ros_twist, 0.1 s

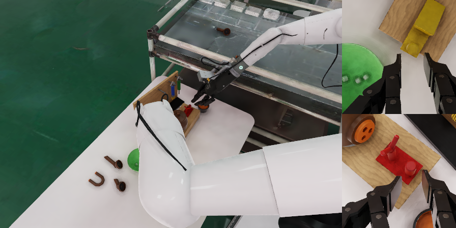R 510 -116 103, 40 49 -77, 76 -65 -2, 24. L 468 163 111, 23 -26 -94, -75 -66 0, 24. Camera 135 486 928, 40 -46 -79, -75 -66 0

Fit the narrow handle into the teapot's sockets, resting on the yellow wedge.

right_twist: {linear: {x: 0.000, y: 0.000, z: 0.000}, angular: {x: 0.00, y: 0.00, z: 0.00}}
right_gripper: {position: 0.026}
left_twist: {linear: {x: 0.043, y: 0.097, z: 0.021}, angular: {x: 0.00, y: -0.09, z: 0.30}}
left_gripper: {position: 0.026}
